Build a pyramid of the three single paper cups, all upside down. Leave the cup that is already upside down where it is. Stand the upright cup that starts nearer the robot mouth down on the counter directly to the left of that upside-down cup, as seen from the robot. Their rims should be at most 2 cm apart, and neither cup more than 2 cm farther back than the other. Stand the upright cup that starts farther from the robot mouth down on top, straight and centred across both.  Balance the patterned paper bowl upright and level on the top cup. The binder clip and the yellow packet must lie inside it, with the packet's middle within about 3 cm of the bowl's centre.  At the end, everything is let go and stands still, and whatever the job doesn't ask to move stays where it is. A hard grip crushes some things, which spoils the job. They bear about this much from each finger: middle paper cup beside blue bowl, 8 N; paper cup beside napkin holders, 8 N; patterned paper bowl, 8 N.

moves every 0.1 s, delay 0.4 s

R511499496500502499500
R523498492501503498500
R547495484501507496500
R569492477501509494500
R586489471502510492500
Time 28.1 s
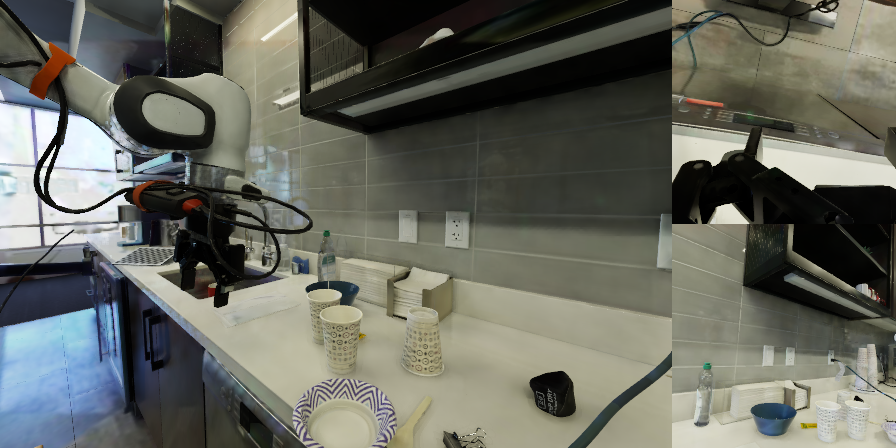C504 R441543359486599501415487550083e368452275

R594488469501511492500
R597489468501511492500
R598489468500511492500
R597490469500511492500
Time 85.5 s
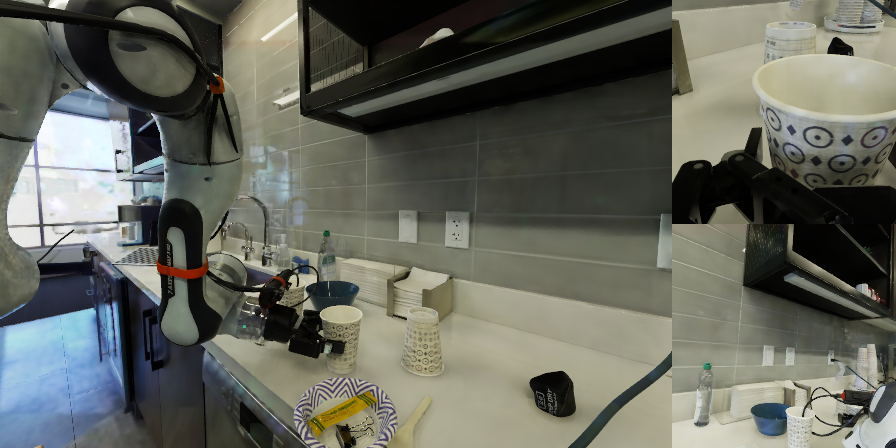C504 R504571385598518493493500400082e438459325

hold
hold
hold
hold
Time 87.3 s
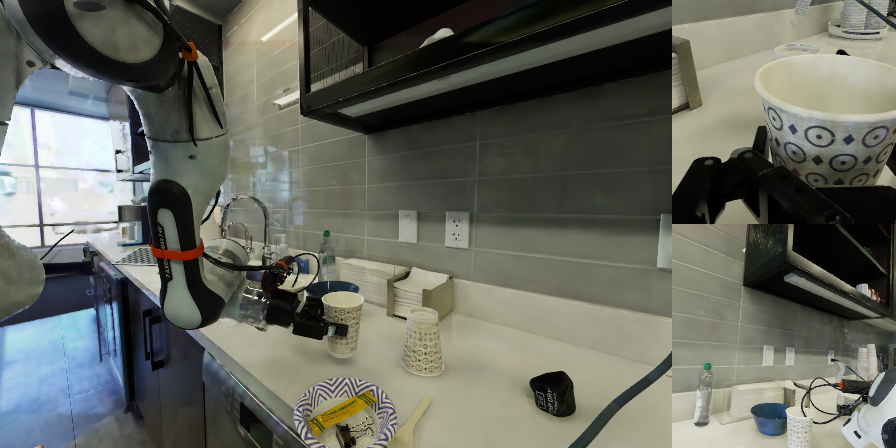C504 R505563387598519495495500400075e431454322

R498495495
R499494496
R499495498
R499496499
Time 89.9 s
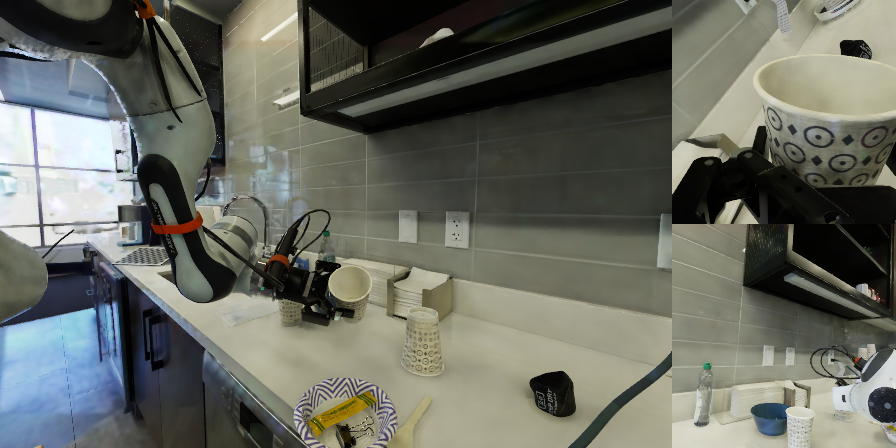C504 R510551391598519493483566427075e421449321

R535508525568514501500
R536508524568515502500
R537508523568516502500e541527493
R537507523568516502500e540528493
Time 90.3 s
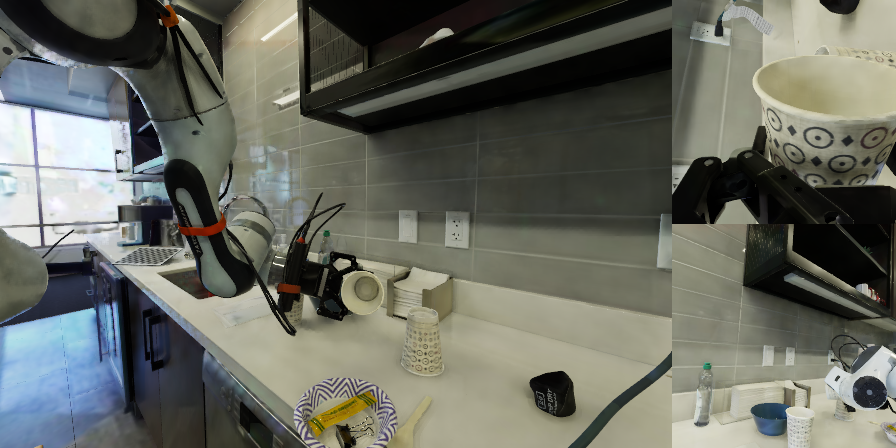C504 R519551398597522495478598499075e430453320

R537507523566516502500
R537508522565516502500
R535515519559515502500
R533522516553514503500
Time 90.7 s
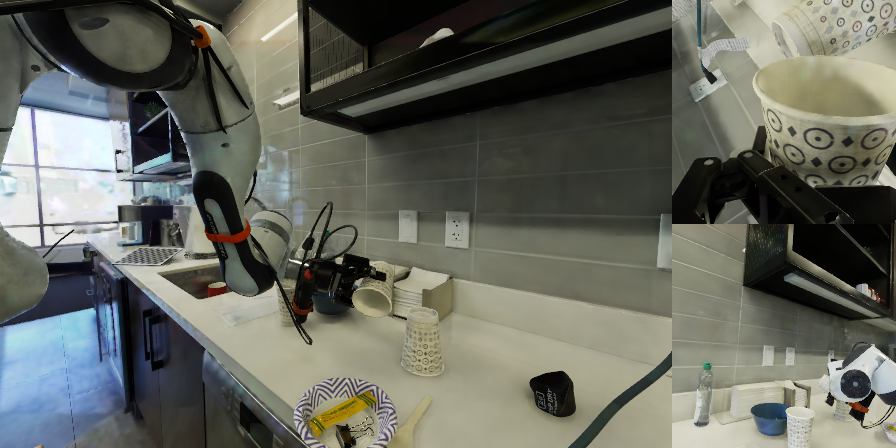C504 R525552403597525496482579558075e438457318

R527535510537510502500
R523545504523507502500e533537504
R518544499511504501500e526532507
R515539498505503499500
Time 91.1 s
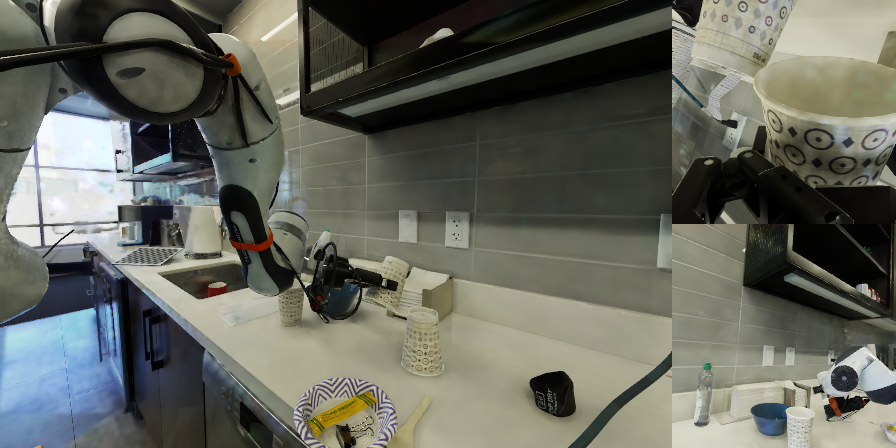C504 R534554410596528498496521598075e447465317

R511523501
R509511502
R509503502499500497500
R509499501499500497500
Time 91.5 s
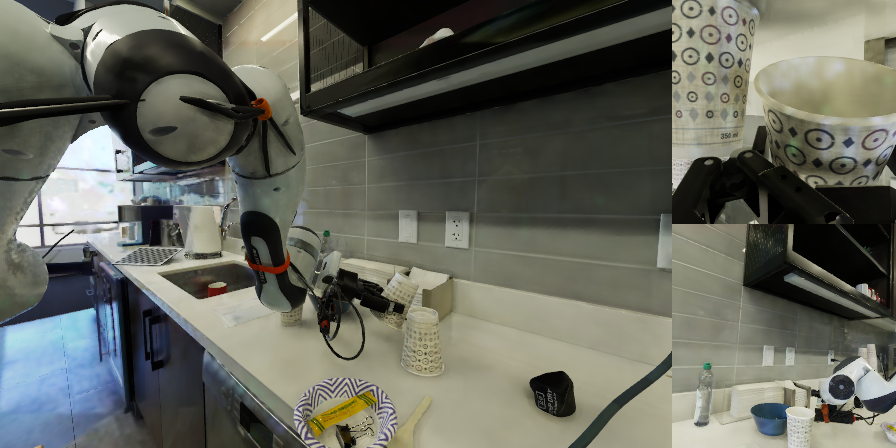C504 R537565410595531498501501600075e454472317

R508499500
R505501499
R502502500
hold
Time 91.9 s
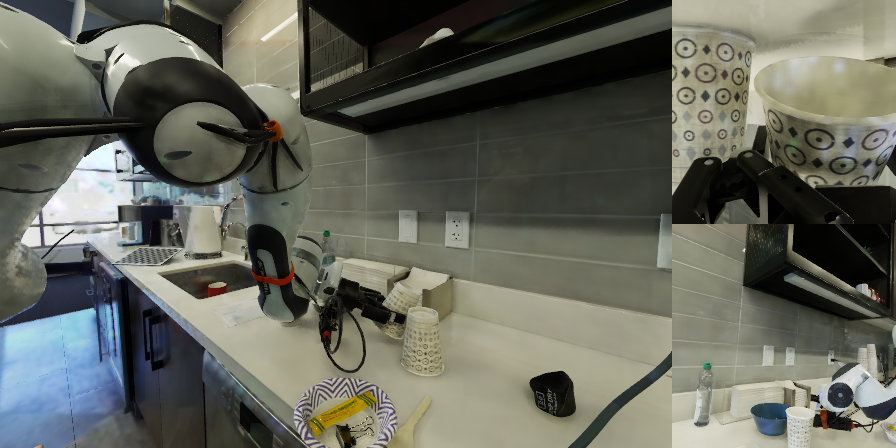C504 R538569410595531498502499600075e457475318

hold
hold
hold
hold
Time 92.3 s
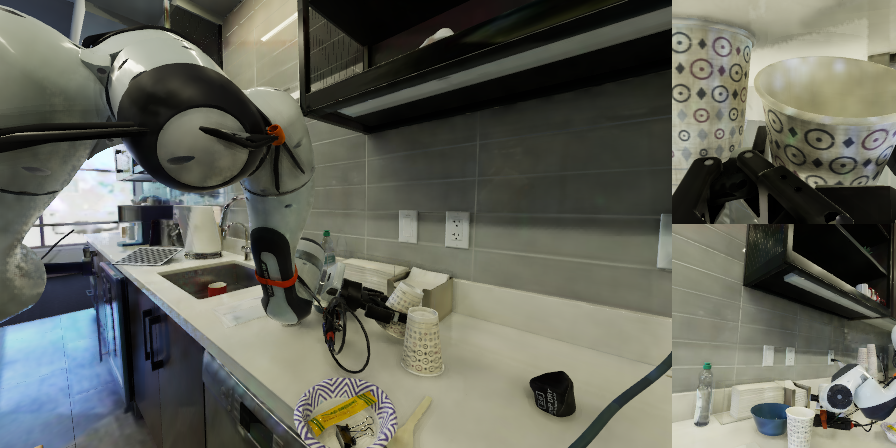C504 R540569410596529498502500600075e457476318

R499505499
R499510500
R495513498
R491515497499500501500
R488512494500500503500
R485509491500500503500
R483507488501500504500
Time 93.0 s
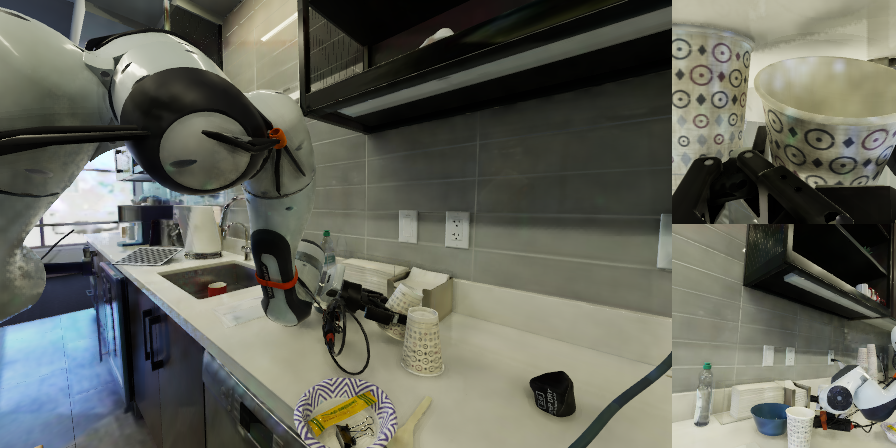C504 R540570410596529498502500600075e458477319

R480509485501500506500
R478510482501501507500
R477510479501501508500
R481508480501501508500
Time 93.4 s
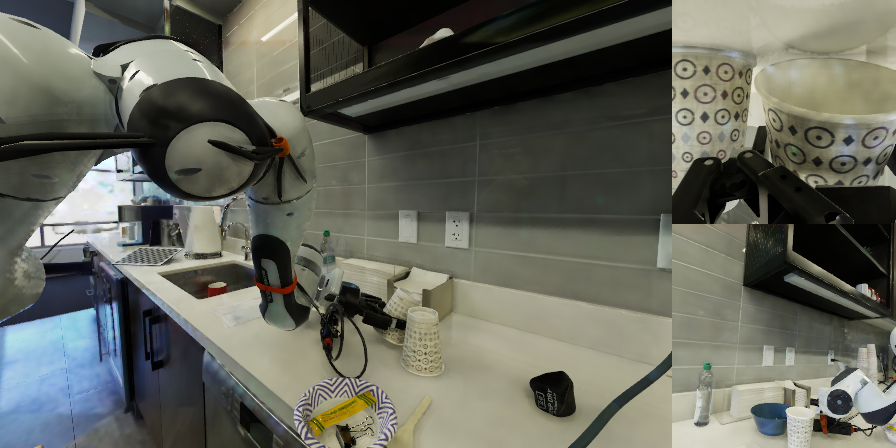C504 R539573410595530498502501600075e458478319

R485506482501501507500
R488504484501501505500
R490502486501501504500
R490502488501501504508
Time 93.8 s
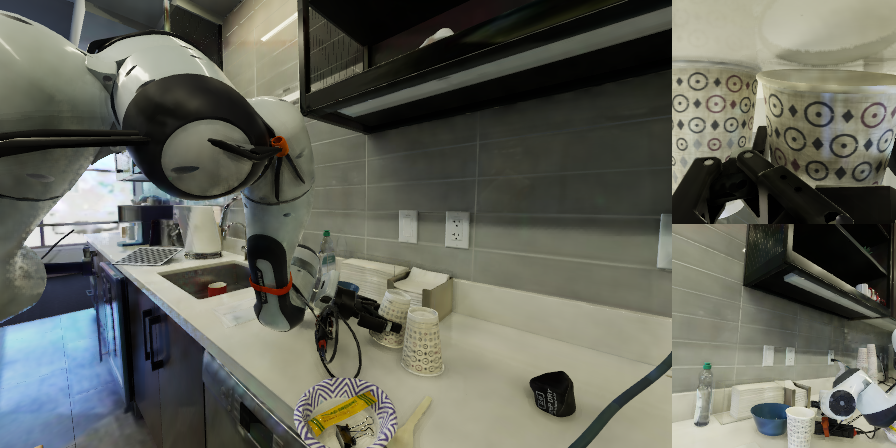C504 R535575409594533498501501600075e458477318

R491501488501501504508
R492499490501501503506
R495496494
R497494499
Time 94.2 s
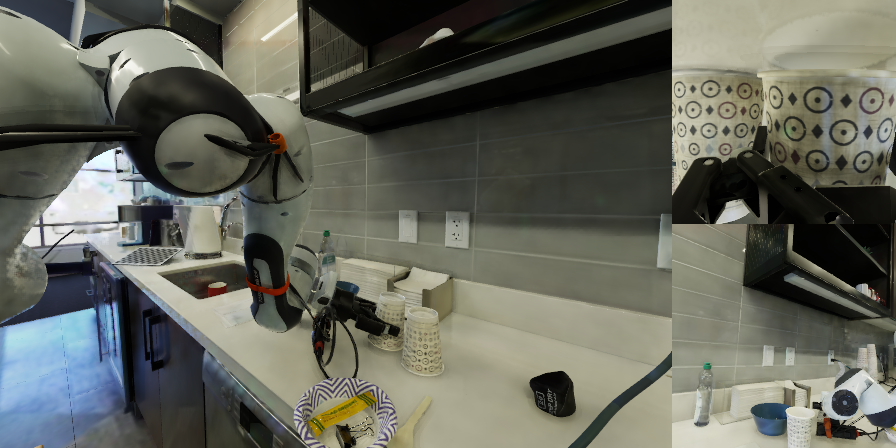C504 R534576408594535498501501600076e458477317

R499496502
R500498503
R501500502
R501501502
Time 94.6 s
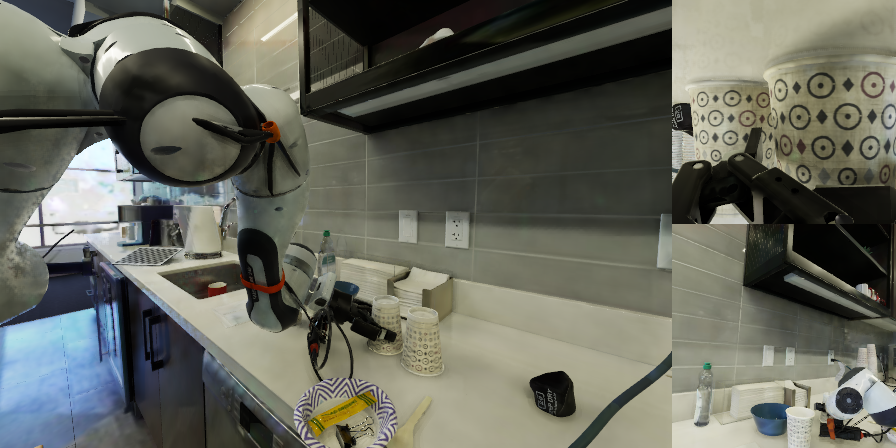C504 R532577405592538497503501600083e457475315

R501502502
R501502502
R501502502
R501502502
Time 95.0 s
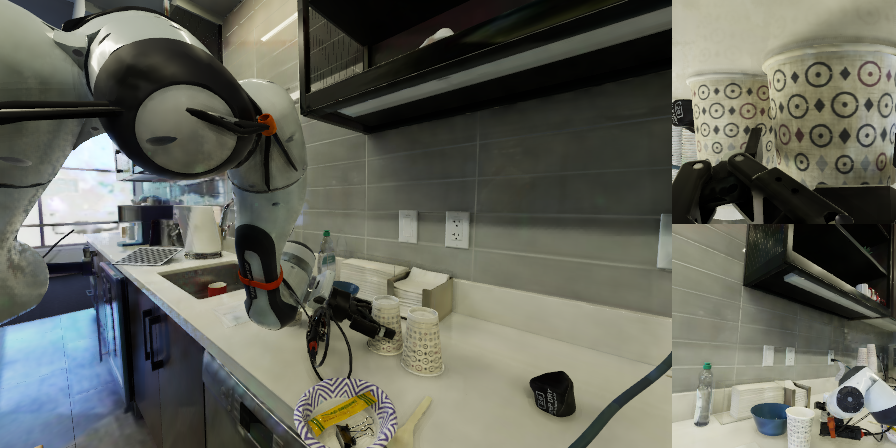C504 R531575405593537498502500600083e456474315

R501502502
R501502502
R501502502
R501502502
R502502502
R502502501
R502501501
R502501500
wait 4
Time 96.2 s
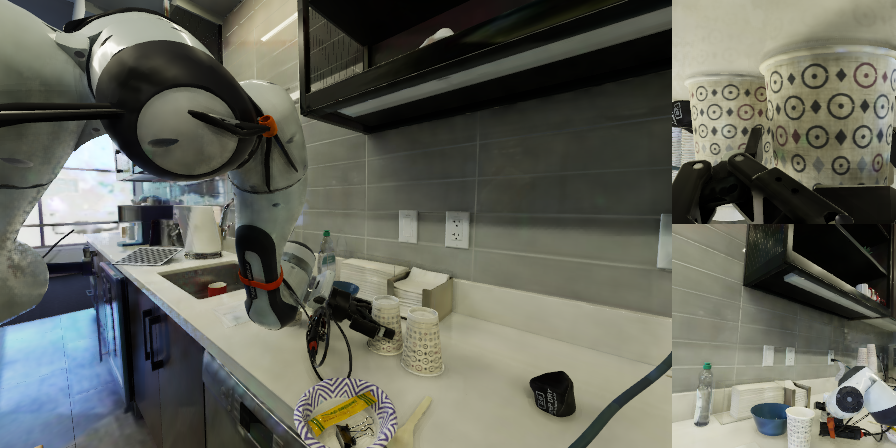C504 R531576405593538498502500600083e456474315

hold
R498489499
R495479498
R491467496
R487457493
R474447490
R460442487497499500500
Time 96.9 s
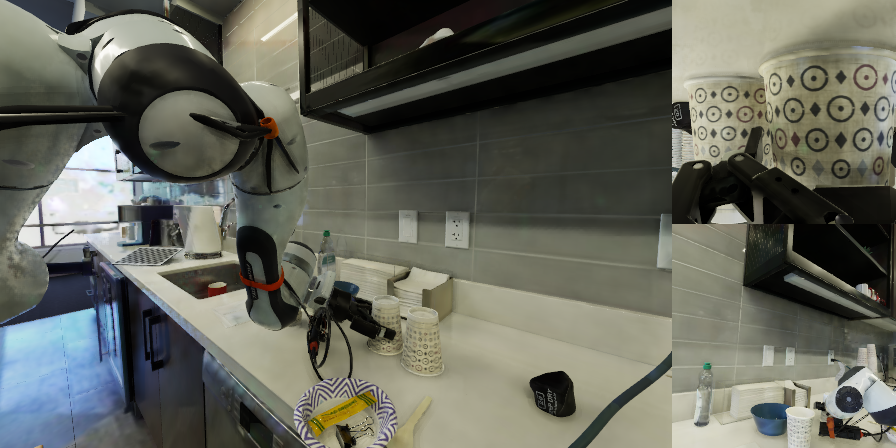C504 R532576405593538498503500600083e456474315

R442446488483493499500e426437499
R429451488469487497500e411435509
R423462490453481495500
R423469490442477493500
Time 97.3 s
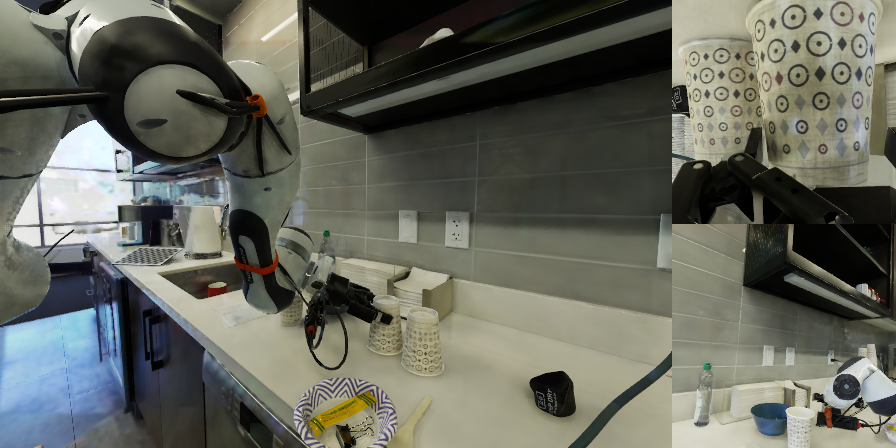C504 R528564407592538497504497600083e450467314

R426477491435475492500
R430481492432475492500
R435485495431476491500e418477523
R438488499430477491500e434485521
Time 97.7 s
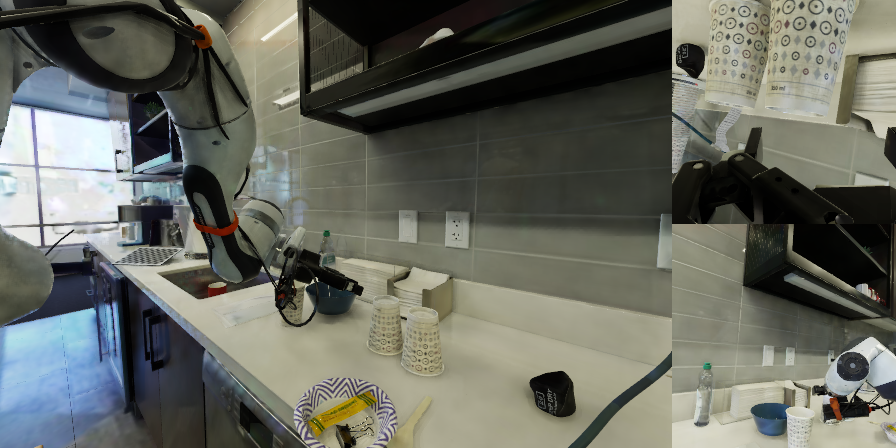C504 R510553410592539499491523597083e436456316

R442491505429478491500
R446493508429479490500
R451500513430480492500
R455509517430482494500
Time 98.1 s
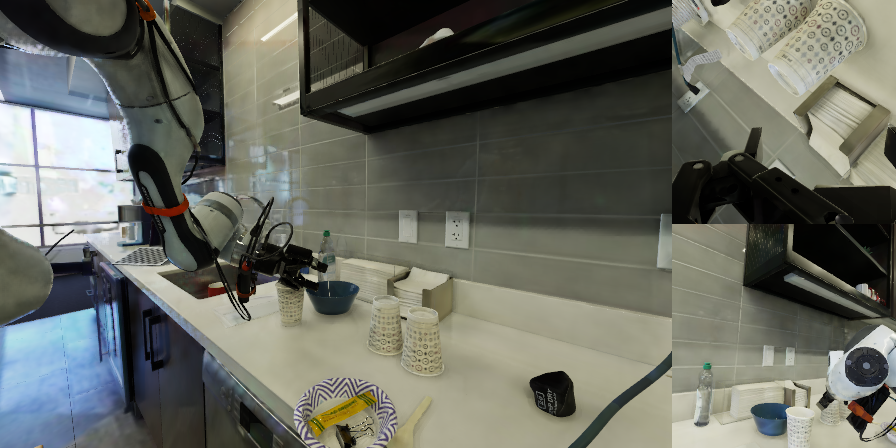C504 R486548413594534500471581551083e417448322

R461518523429484496500
R464523529429485497500
R467527536429486497500e531537554
R470528540429486496500e523540557
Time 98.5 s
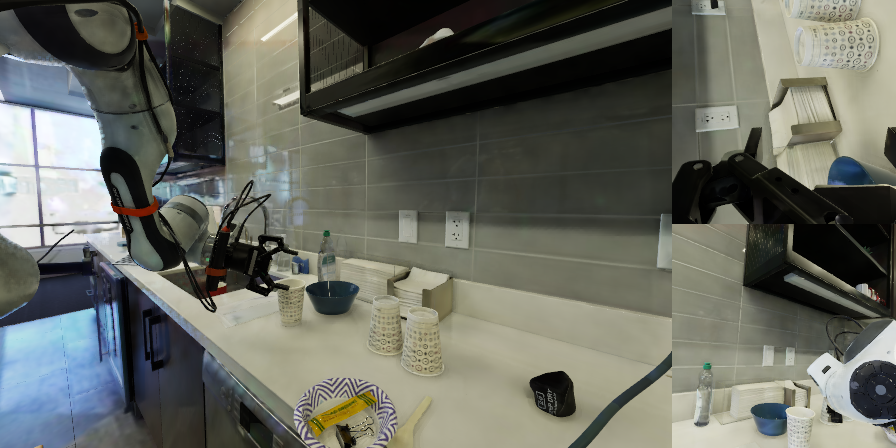C504 R471544417597524502476597490083e412448328

R473528540433487496500
R475527538437489495500
R484533531450492496500
R492540524462494497500
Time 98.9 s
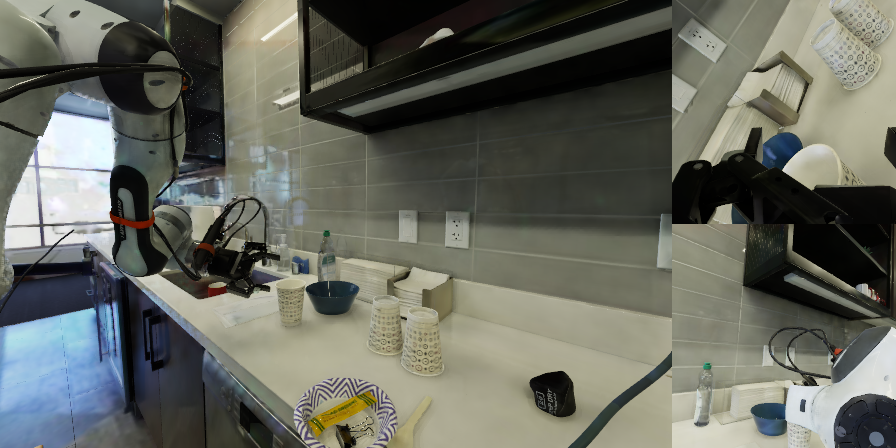C504 R458548426598521502488567427083e419455340

R501540515476497498500
R506536508486499499500
R507523505493500499500e505518515
R505511504496500499500e502509508
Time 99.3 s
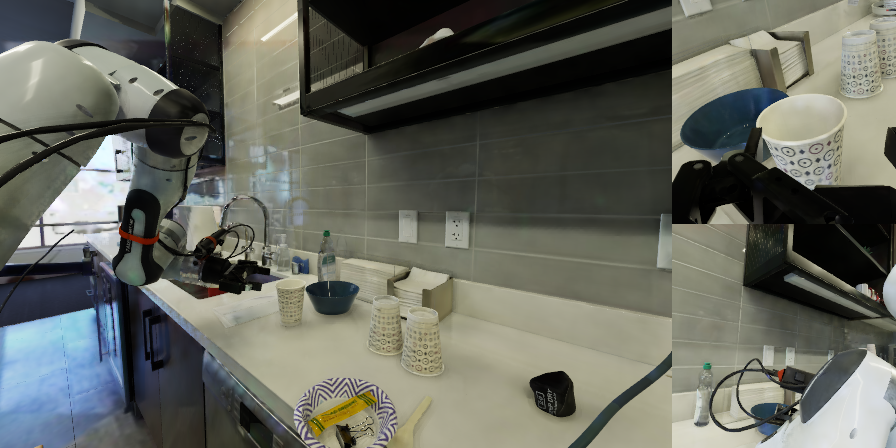C504 R449557437598518503501511401083e422466355

R503501504
R501497504
R501496503
R501497502
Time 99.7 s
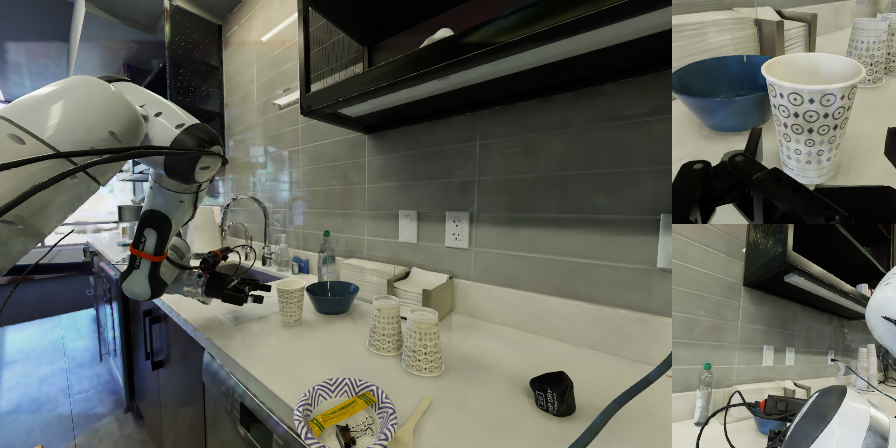C504 R451567438598518502502501400083e424472361

R501498501
R501498500
hold
hold
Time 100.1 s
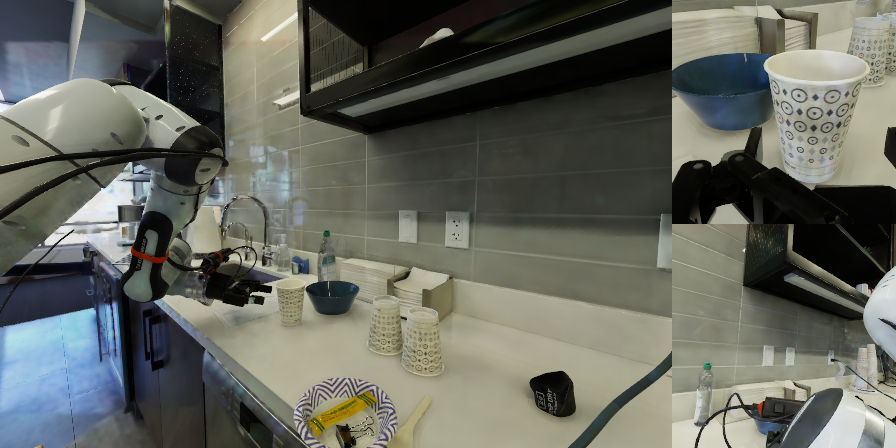C504 R451567439598518502502500400083e423473362

hold
hold
hold
R507502501
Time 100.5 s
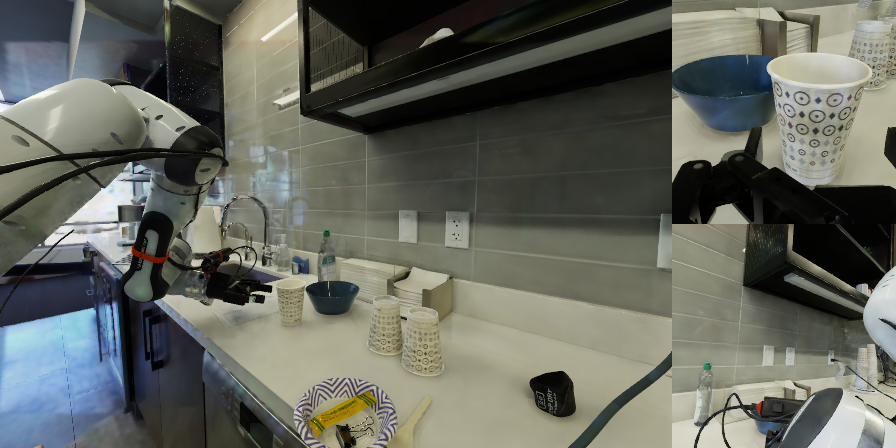C504 R451566439598517502502499400083e423473362

R513505502
R520507503
R524510504
R523512505
R522513506500500503500
R518512505500500503500
R516511505500500504500
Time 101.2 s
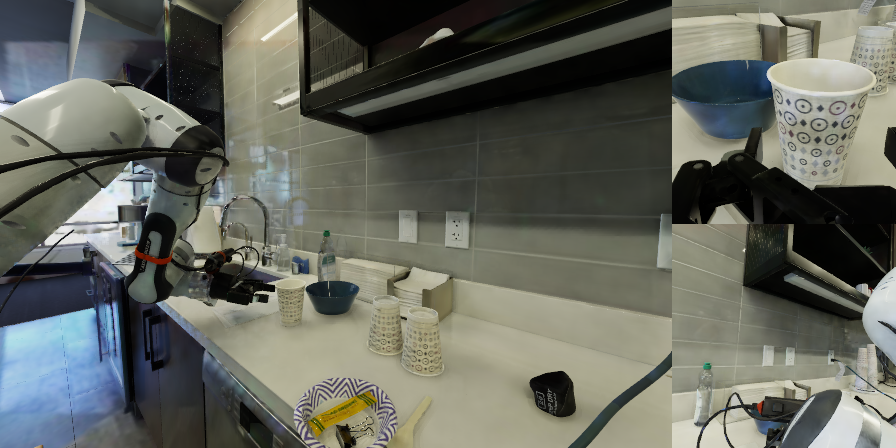C504 R454566439599515502502499400083e424473362

R514511505500500504500
R514510504501500504500
R515510504501500503500
R515510504501500503500
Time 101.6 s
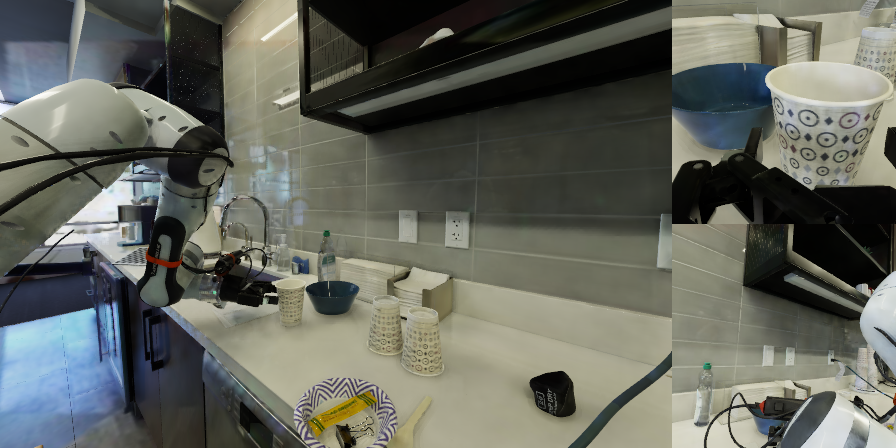C504 R461568439599514502502499400083e426474361

R514510503500500503500
R512510503500500503500
R508510502500499504500
R506509501500499504500
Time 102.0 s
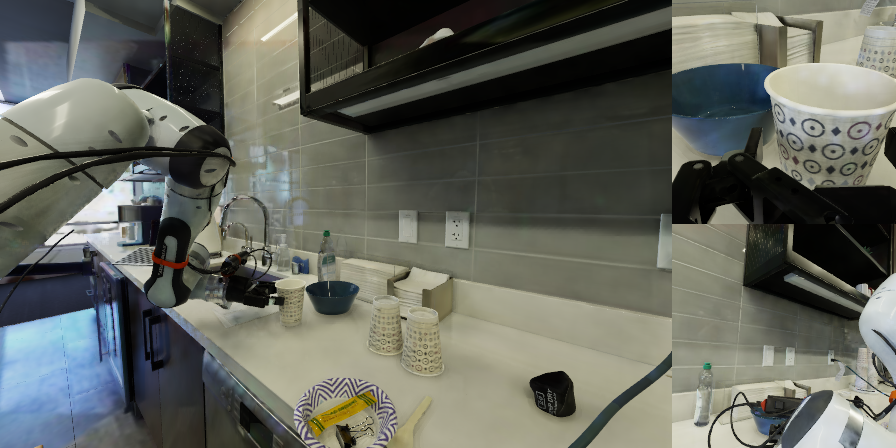C504 R465568440599515501501499400083e428474360

R504508500501499504500
R503507498501499503500
R502507499e499497498
R501507499
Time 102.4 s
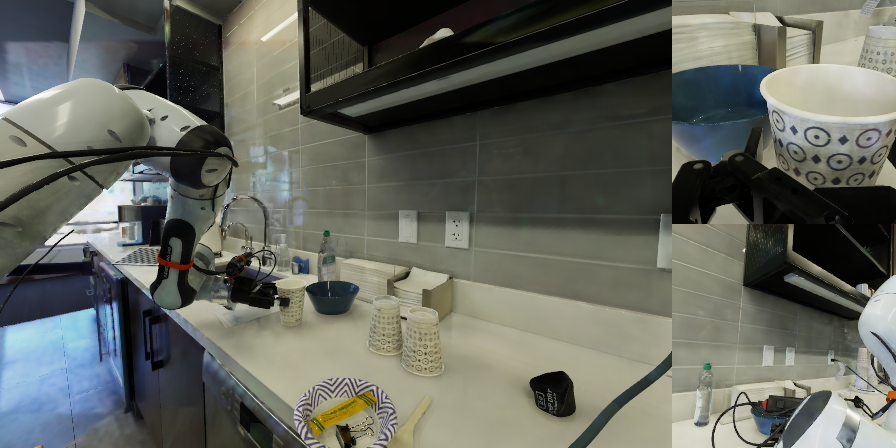C504 R468569439599515501501499400083e429474360

R500506499
R499504499
R498504500
R499502499
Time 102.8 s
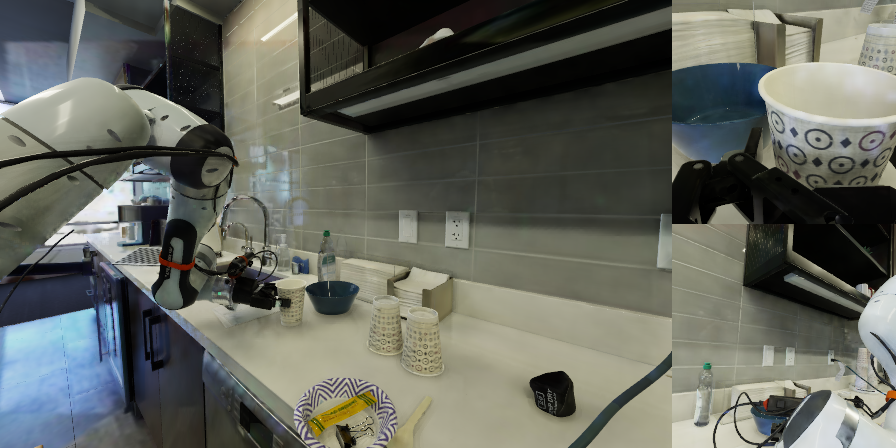C504 R469570439599515501501499400083e429475360

R499501498
R500499498
R500498498
R500497498
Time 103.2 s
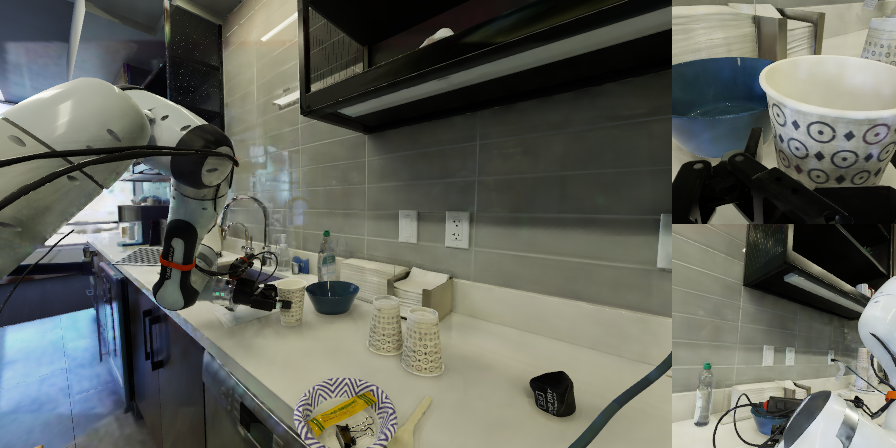C504 R469571440599517501502499400083e429475360

R499498498
R499499498
hold
hold
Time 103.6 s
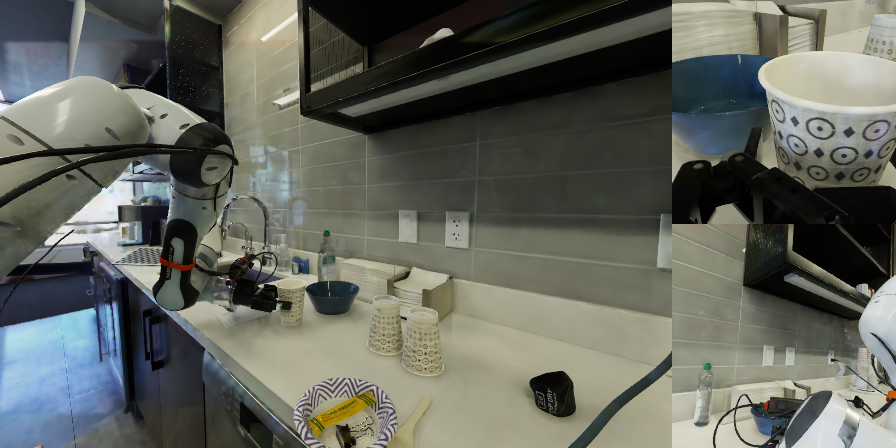C504 R469571439598518502502499400083e429474359

hold
hold
R500501500499501500492
R500501500499501500492
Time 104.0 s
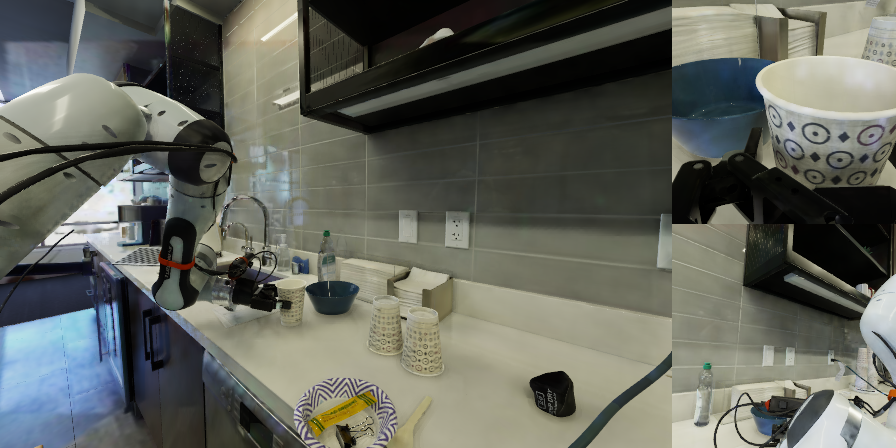C504 R469571439598517503503500400083e428473359

R500500501500501500494
hold
hold
hold
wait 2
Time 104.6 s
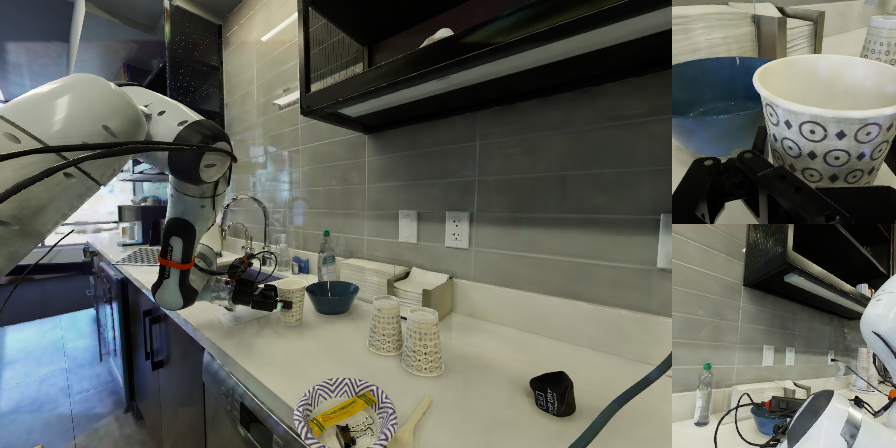C504 R469571439598517502502500400076e428473359

hold
hold
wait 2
R500494500
R500486500
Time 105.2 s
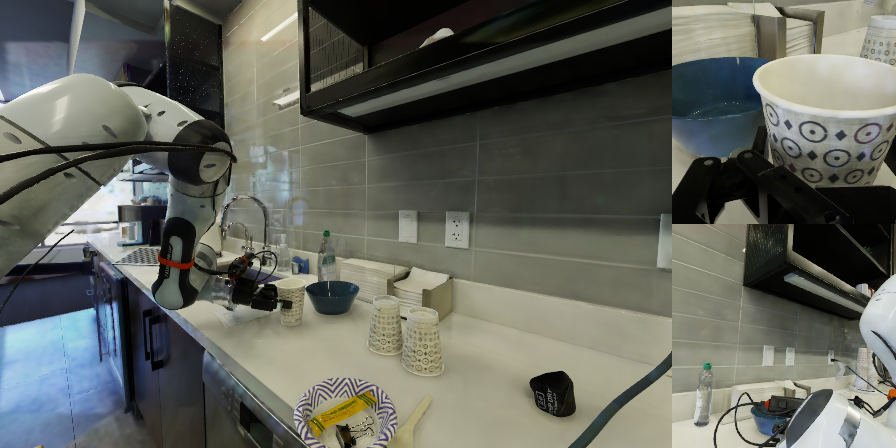C504 R468571439598517502502500400076e428473359

R500476499
R499467499
R498466499
R499469498
R500480497498498501500
R501490496497498502500
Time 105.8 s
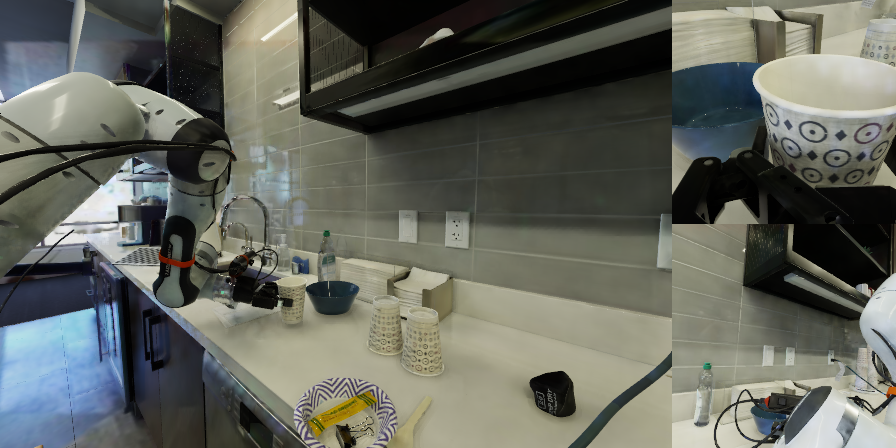C504 R469568439599517501501501400076e428472359

R501497495497498502500
R501499495497498502500
R500499495497498502500
R500499495498498502500
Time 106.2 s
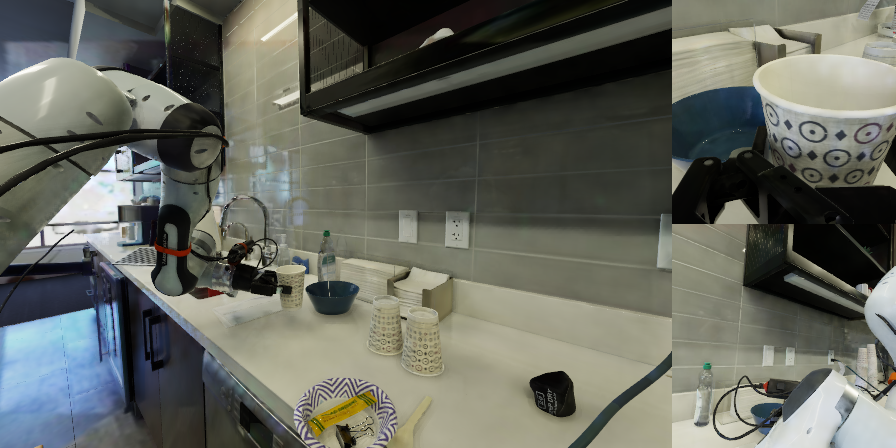C504 R468560440599516500500502400076e425469356

R500498496498498501500
R501497497
R500497499
hold
